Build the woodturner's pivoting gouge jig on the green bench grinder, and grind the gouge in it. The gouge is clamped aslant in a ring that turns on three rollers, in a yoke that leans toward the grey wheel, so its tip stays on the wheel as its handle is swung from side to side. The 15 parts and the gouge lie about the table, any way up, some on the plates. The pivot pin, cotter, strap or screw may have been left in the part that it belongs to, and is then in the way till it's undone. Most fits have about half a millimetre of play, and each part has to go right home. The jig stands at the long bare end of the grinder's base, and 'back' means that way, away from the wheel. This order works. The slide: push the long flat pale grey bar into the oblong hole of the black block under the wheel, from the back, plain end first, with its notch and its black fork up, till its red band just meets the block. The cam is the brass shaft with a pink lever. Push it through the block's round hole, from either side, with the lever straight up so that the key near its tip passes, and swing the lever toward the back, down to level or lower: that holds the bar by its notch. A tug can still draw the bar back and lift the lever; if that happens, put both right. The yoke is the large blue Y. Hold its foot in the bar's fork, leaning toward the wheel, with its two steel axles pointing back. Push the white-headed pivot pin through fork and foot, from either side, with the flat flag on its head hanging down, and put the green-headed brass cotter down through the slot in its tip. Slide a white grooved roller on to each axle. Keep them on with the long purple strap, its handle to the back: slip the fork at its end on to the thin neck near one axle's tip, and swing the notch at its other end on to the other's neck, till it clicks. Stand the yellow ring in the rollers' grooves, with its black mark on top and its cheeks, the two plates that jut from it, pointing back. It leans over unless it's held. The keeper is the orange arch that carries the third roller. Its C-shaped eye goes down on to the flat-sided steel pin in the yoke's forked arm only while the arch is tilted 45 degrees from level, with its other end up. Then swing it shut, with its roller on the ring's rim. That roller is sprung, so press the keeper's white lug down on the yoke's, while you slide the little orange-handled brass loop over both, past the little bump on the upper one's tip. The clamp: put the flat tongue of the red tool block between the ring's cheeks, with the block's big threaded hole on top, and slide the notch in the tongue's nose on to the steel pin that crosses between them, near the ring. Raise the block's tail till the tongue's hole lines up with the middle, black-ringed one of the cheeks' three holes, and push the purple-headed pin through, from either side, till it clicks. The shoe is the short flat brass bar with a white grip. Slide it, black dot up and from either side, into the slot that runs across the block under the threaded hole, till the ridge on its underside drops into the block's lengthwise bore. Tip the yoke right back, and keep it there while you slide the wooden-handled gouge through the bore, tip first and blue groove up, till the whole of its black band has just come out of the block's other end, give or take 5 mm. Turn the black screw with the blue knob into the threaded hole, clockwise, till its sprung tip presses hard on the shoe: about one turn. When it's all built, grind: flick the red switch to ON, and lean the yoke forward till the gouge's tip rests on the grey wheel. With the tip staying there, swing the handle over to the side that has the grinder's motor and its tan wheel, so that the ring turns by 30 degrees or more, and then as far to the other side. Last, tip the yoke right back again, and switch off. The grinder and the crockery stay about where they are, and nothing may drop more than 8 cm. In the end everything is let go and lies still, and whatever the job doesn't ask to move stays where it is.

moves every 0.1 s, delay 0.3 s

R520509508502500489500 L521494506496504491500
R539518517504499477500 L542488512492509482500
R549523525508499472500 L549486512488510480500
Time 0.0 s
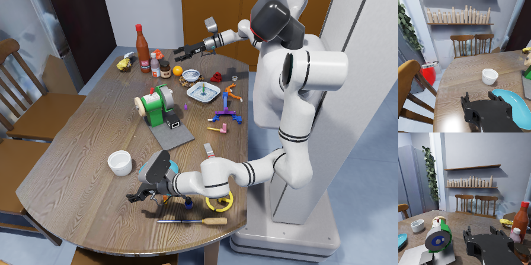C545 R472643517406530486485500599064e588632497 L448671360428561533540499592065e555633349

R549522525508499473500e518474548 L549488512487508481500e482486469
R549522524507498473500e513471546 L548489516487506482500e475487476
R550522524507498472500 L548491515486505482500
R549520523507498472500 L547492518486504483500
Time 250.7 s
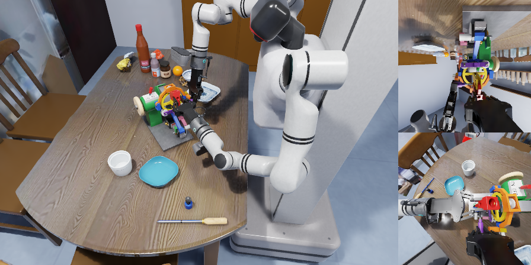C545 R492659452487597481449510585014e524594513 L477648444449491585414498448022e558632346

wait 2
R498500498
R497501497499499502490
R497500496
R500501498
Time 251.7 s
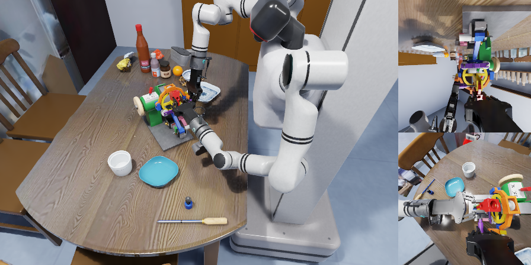C545 R491659451485597480448510585014e524594513 L477648444449491585414498448022e558632346

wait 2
R497500498
R495500497
R496500497500501499490
R496500497
R496499496
R497499497
R496500497
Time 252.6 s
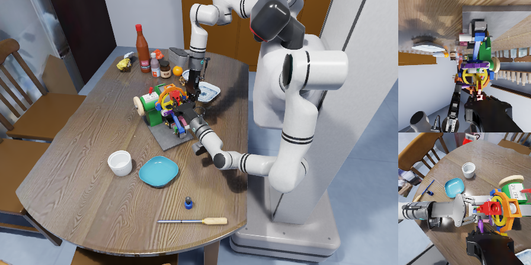C545 R489659450486597480449510585014e523594512 L477648444449491585414498448022e558632346

R495500497
R496499498
R497499498
R497500498
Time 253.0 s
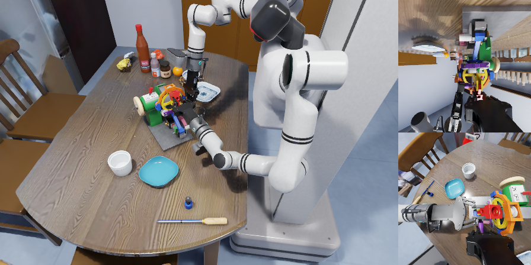C545 R488659449486597480449510585014e522593510 L477648444449491585414498448022e558632346

R498500499
hold
hold
hold
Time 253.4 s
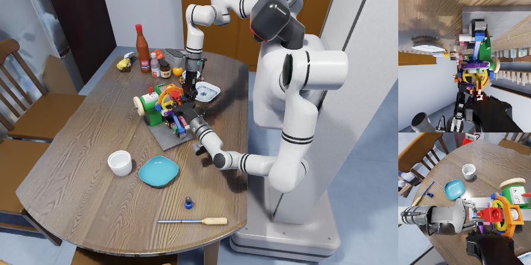C545 R487659448486597480449510585014e521593509 L477648444449491585414498448022e558632346

R498499498
R495499497499500501490
R496499498
R498499499
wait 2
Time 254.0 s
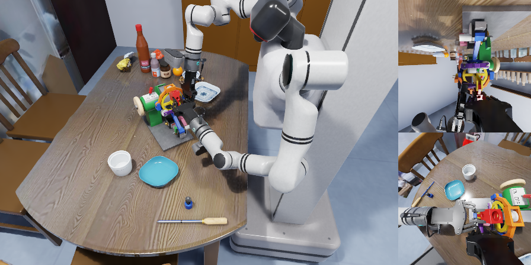C545 R486659448486597480449510585014e521593509 L477648444448491585414498448022e558632346

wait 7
R498500499
R498500499
hold
hold
hold
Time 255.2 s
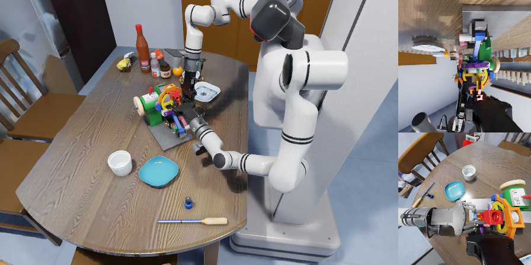C545 R486659448486597479449511585014e521593509 L477648444448491585414498448022e558632346

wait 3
R500500499500500501514
R500500499500500501507
hold
R503501498
R503501499
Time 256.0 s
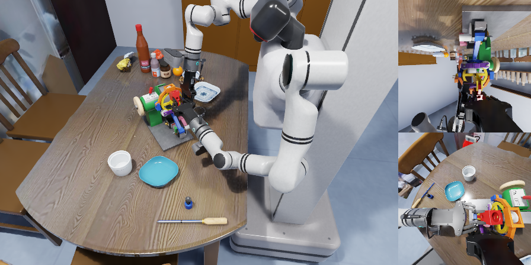C545 R485658448484597480449509585021e521593509 L477648444448491585415498448022e558632346

R502501499
R502501499
R502500499
R502500499
R502501499
R502501499
R502500499
R502500499
R502501499
R508493504
R513486509
R510482519502504499500
R507483528504509498500
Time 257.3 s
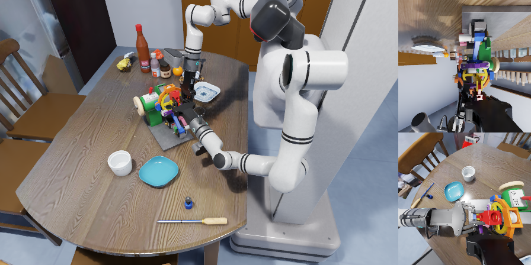C545 R486657447484596479449510585019e521592510 L477648444449491585414498448022e558632346

R498485537506515500509
R492488545507520501509
R486496552508525502506
R483503556508528502500
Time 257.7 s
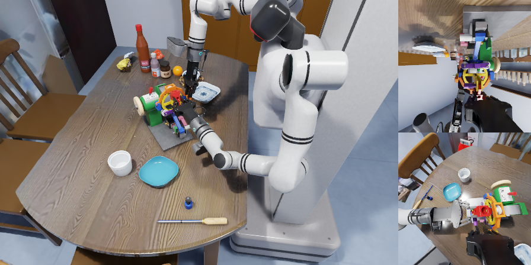C545 R486649458480597485464507593025e523588515 L477648445449491585414498448022e558632346

R484514558508528503500
R484520557508527504500
R486526554507526505500
R486529551505526506500
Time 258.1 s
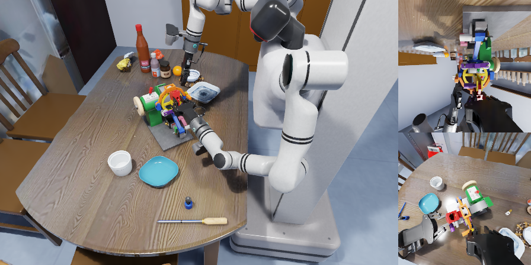C545 R479649476473596501497498600028e525587518 L477648445449491585414498448022e558632346

R488534548504524506500
R489536547504523507500
R491540543504521507500
R492543541504520507500
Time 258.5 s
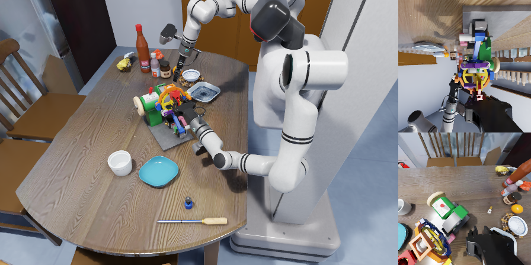C545 R469661499466592521538493592028e530594521 L477648444449491585414498448022e558632346

R493546537503518507500
R493547535502517507500
R496544529502514506500
R498539524502511505500
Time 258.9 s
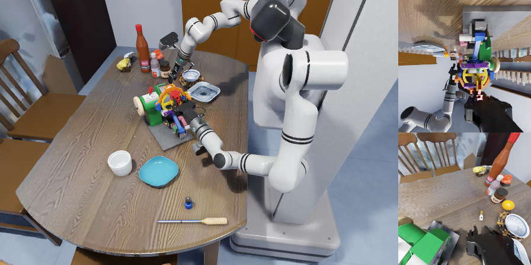C545 R463677515462585535563496578028e534603519 L477648444449491585414498448022e558632346

R500529515501507503500e500507493
R502521510500505501500e497501496
R502509505
R503504503
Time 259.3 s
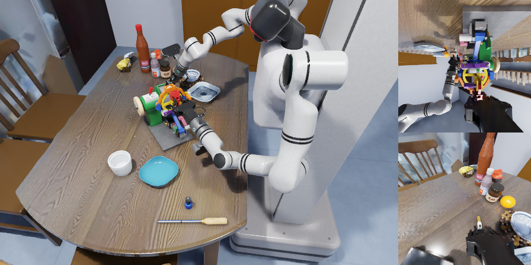C545 R461690523460582542573501568028e536609516 L477648444449491585414498448022e558632346

R504502501
R505502502
R505502501
R505502502
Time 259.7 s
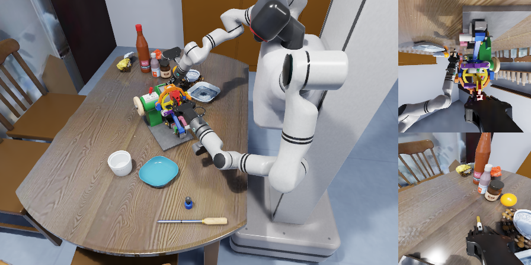C545 R460691524460582542574502567028e536609516 L477648444449491585414498448022e558632346

R505502503
R505502503
R505502502
R505502502
R505502503
R505502502
R505502502
R505502503
R505502503
R505502503
R505502503
R505502503
R504502502
R503502501
R502501501
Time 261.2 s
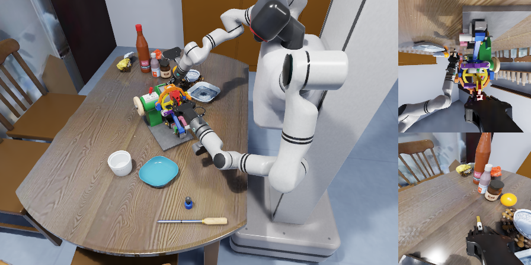C545 R461691524461582542574501567028e536609516 L477648444449491585414498448022e558632346

R502501501
R502501501
R502501501
R501501501
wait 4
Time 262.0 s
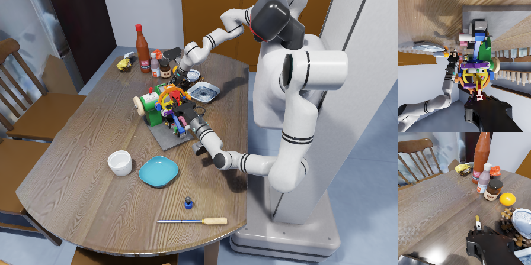C545 R461692524461582542574501567028e536609516 L477648444449491585414498448022e558632346

R500503501
R499505502
R500507502
R500507502500500499500
R500507502e495497498
R498506501e495496498
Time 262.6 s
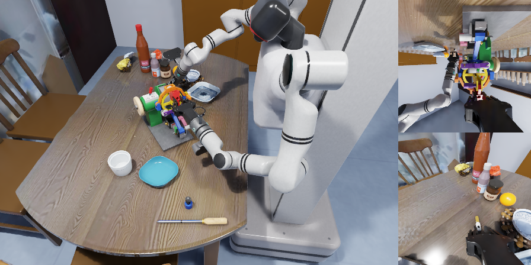C545 R461694526461582543574500567028e535609515 L477648444449491585414498448022e558632346

R496504502
R496504504
R497505502
R497506500
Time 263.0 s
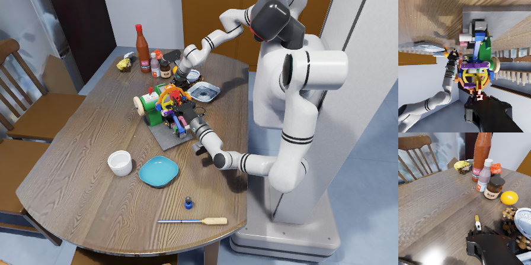C545 R461696527462582543575500567028e535609515 L477648444449491585414498448022e558632346

R497506500
R496506500
R496504500
R497504500
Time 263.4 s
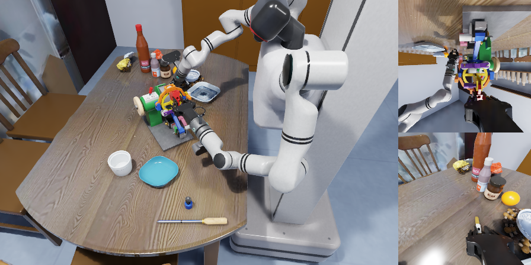C545 R460699528462582543575500566028e534609514 L477648444449491585414498448022e558632346

R498502499
R499501498
R499500498
hold
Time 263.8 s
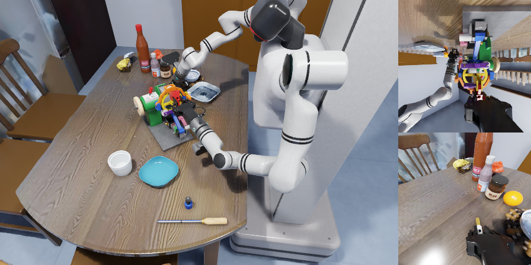C545 R459700529462582543575500567028e534610513 L477648444449491585414498448022e558632346

hold
R500500499500500499473
R500500499500500499473
R499500498500500500484
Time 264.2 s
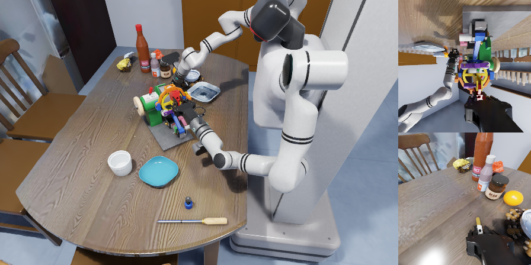C545 R459700529462582543575500567028e534610513 L477648444449491585414498448022e558632346

R500500499500500500488
R500500499500500500488
R499499500500500500488
R499499500
